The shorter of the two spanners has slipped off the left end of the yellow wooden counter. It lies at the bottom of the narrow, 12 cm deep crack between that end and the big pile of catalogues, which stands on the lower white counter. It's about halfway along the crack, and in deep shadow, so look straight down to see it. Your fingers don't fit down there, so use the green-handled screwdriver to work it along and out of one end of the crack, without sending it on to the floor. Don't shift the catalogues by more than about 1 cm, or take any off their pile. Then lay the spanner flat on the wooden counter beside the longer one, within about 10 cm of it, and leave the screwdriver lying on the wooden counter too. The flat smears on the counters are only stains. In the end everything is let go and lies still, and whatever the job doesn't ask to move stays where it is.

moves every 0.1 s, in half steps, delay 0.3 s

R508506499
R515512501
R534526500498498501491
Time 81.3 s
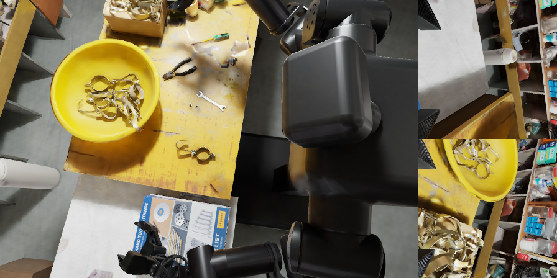C578 R464705415421559486480496598103e573694371 L432743221428561534543499590103e561701213

R549534501498498501491
R563546502497500499481
R565546501497500499485
R562546500497498499490e563498485
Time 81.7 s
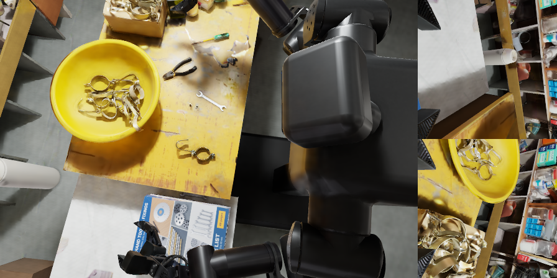C578 R469709415420559485479496598098e578695369 L432743221428561534543499590103e561701213

R562546500497498499485e566494488
R569552506499500496488
R570552504499500498491
R546534502
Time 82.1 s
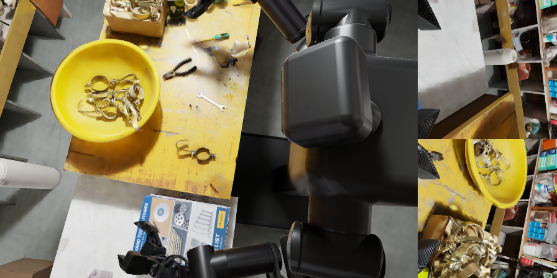C578 R479716414420558483477497597082e586696365 L432743221428561534543499590103e561701213

R545534500497500499488e544488496
R551536500497498499489e551482498
R570552506499500496491
R544534505
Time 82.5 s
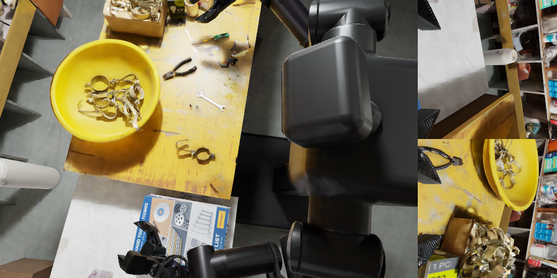C578 R489723414420557482477498597071e595695361 L432743221428561534543499590103e561701213

R543534501497500499490e536484499
R551538500497498499490e542480503
R569556502499498496492
R544534503
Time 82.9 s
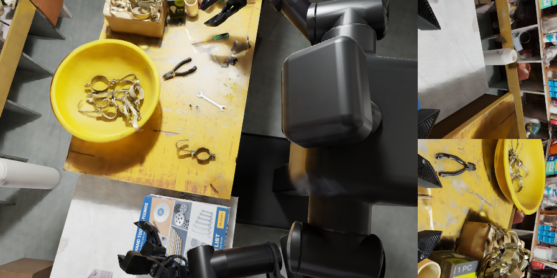C578 R499730414420556481476498597059e604692359 L432743221428561534543499590103e561701213

R541534502497502499494
R545536500498500501495e532480505
R551544500e535476508
R542536499
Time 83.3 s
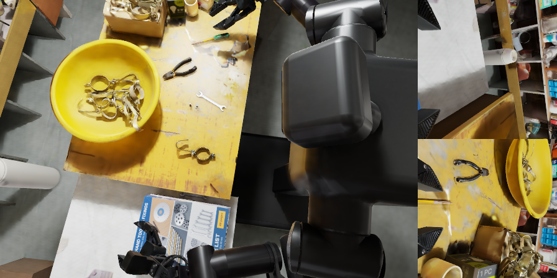C578 R508737415420557480475499597051e609690359 L432743221428561534543499590103e561701213

R530528499
R523524500
R523522500e518484513
R521518499e521480516
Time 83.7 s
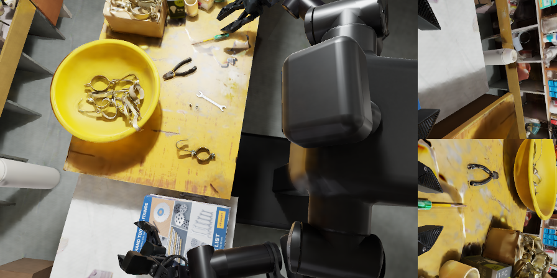C578 R516743415420557480474499597047e614687360 L432743221428561534543499590103e561701213

R521518499
R514514497
R511512500
R513512500e511488511
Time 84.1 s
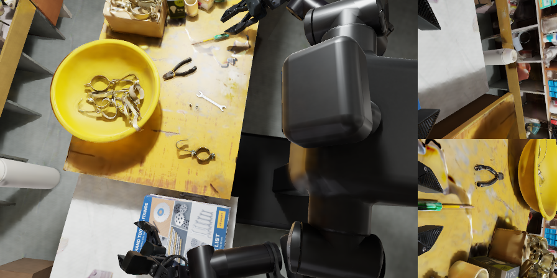C578 R520747415420557480475499597047e616685361 L432743221428561534543499590103e561701213

R513512500e512486515
R512512498
R506508498
hold
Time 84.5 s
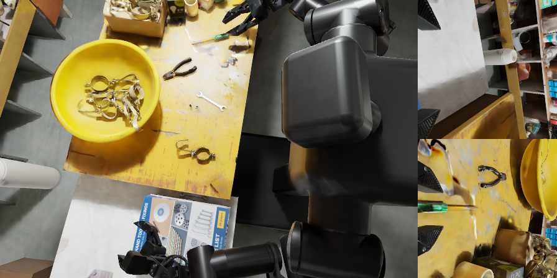C578 R521748415420557480475499597047e617684362 L432743221428561534543499590103e561701213

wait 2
R502506499
R500512500
R500512500
R497510499
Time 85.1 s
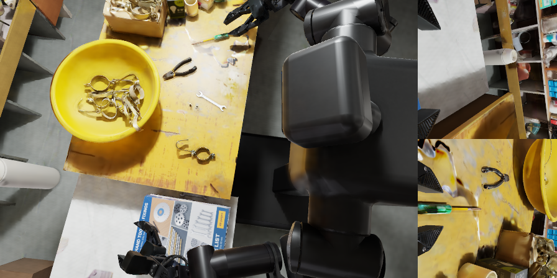C578 R522749415420557479475500597047e618683362 L432743221428561534543499590103e561701213

R496512500500502500500e504492509
R496510500e507490512
R500512496
R500514496
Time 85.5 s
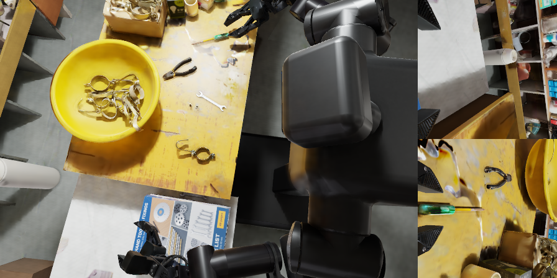C578 R522751415420557480475500597047e618683363 L432743221428561534543499590103e561701213

R499512498
R496510500
R494512500
R494510500
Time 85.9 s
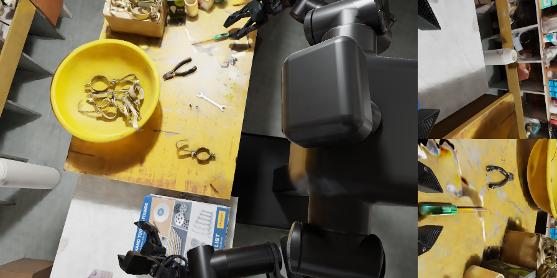C578 R522754414420557480476500597047e618682364 L432743221428561534543499590103e561701213

R493510498e499496509
R493512498e500496511
R497512497
R499510498
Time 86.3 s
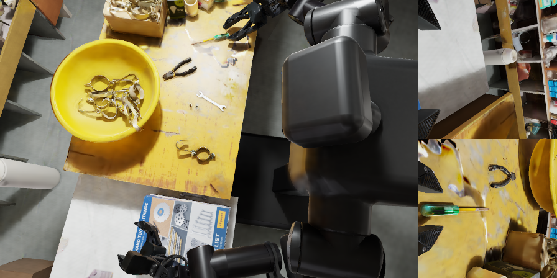C578 R521756414420557481476500597047e616683365 L432743221428561534543499590103e561701213

R496506500
R494506500
R494506500
R500500500
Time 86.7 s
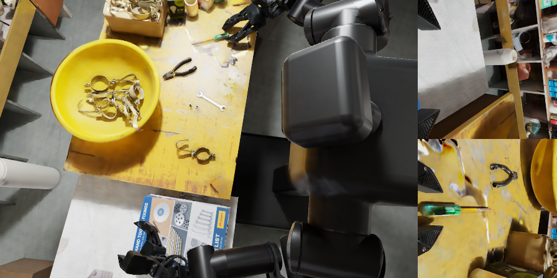C578 R521758414420557480476500597047e616683366 L432743221428561534543499590103e561701213

R500500500
hold
hold
R503498501
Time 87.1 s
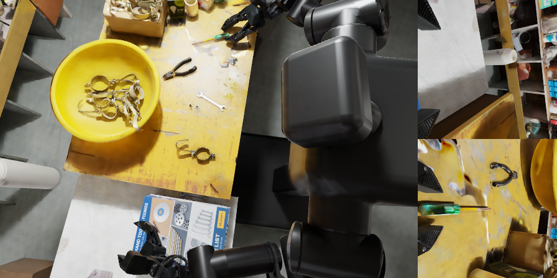C578 R520758414420557480476500597047e615683366 L432743221428561534543499590103e561701213

R503496501
R503496501500500500460
R500498500500500500460
R500498500500500500462
R502500499500500500481
R502500499500500500483
R500500500500500500483
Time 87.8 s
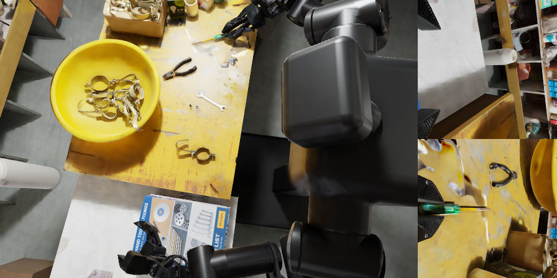C578 R520758414420557480476500597018e616683366 L432743221428561534543499590103e561701213

R500500500500500500483
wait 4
R499494498
R499486496
R493470488499502498490
R488458479
R482446458496506495490
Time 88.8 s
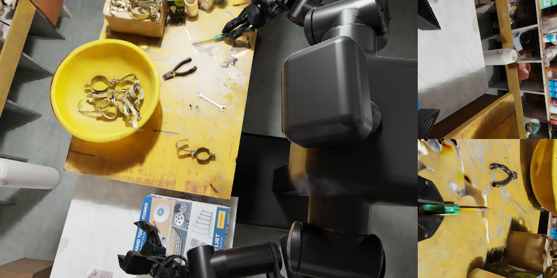C578 R521757414421557480476500597018e617683365 L432743221428561534543499590103e561701213

R479444444492512490490
R475448433491512488490e542468482
R476458432491512486490e533472492
R481470432490510485490
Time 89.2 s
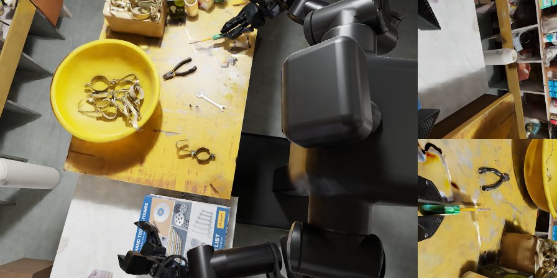C578 R518750408422560482480504598018e622680362 L432743221428561534543499590103e561701213

R476470432491512486490
R474470431491514486490
R472468427489514487490e492510497
R469466428489514487490e480520499
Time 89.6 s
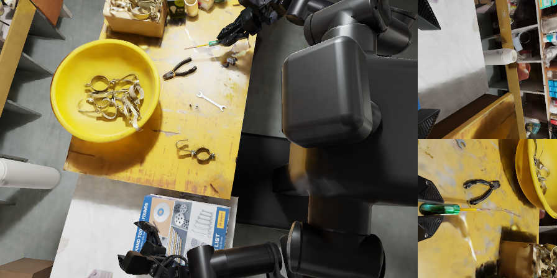C578 R514742395428568487494512599018e627676359 L432743221428561534543499590103e561701213

R469466430491512486490
R466464432491512488490
R464462432489514489490
R461462431489516489490
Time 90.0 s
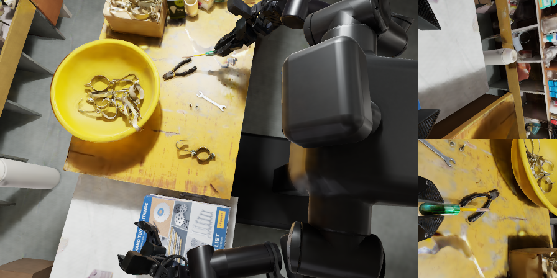C578 R511738383435575489506519598018e624679357 L432743221428561534543499590103e561701213

R458458433490516491490e425538528
R462460444491516488490
R472466442489520483490e456502570
R472458425485522478490e467488587
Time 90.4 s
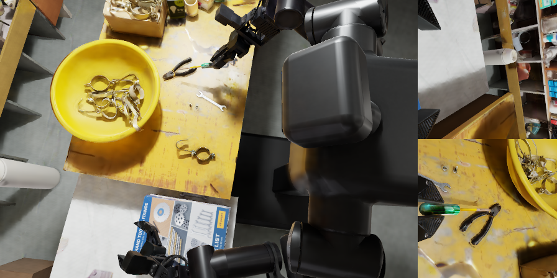C578 R505732367442581489519526595018e611690354 L432743221428561534543499590103e561701213

R476458413481524473490e466480598
R486466405478526465490e459480595
R496478403480524463490e449486579
R496488403483518466490e439498553
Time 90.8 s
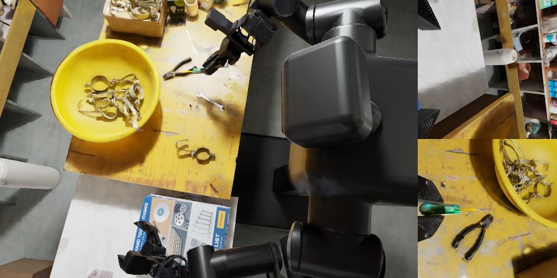C578 R497726359443582492529529591018e604691362 L432743221428561534543499590103e561701213

R483488410487512477490
R476482424488512485490
R476482426489512487490
R478486429490512485490e403444599
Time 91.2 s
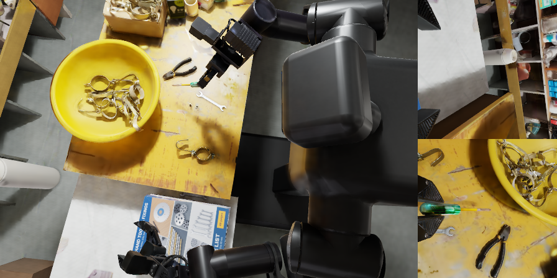C578 R496723345460591490549531582018e596689374 L432743221428561534543499590103e561701213

R481490432490510485490e391446580
R478490436492510486490
R476490430492512484490
R475490434492512486490e380462515
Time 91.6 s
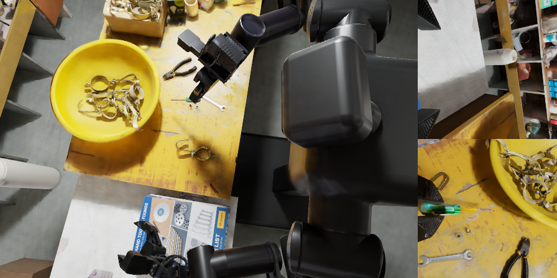C578 R491721329470594485563531571018e577682387 L432743221428561534543499590103e561701213

R471490440493512488490
R472490436492514486490
R473490435491514486490e403476475
R472488436491514486490
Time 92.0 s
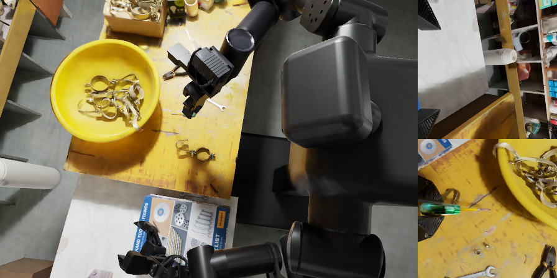C578 R487719316479596481574528561018e556676391 L432743221428561534543499590103e561701213

R471490434490516485490
R475492434490514485490e427488455
R474492437492514486490e433486453
R472490436492516486490
